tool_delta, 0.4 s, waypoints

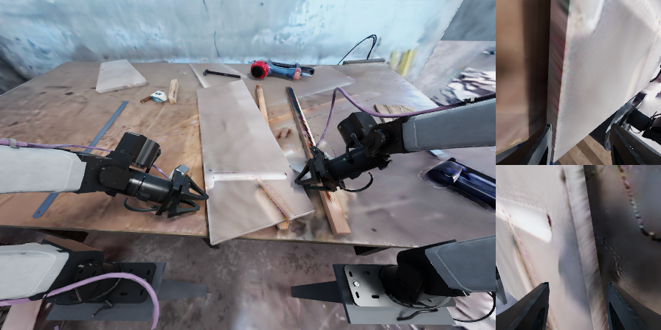R 161 400 248, -64 76 6, 76 65 1, 41. L -132 399 190, 77 64 2, 60 -73 33, 40. Camera 464, 0 78 62, 100 0 0

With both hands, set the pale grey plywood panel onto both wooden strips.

R524501511526531491498 L527485519487508519499
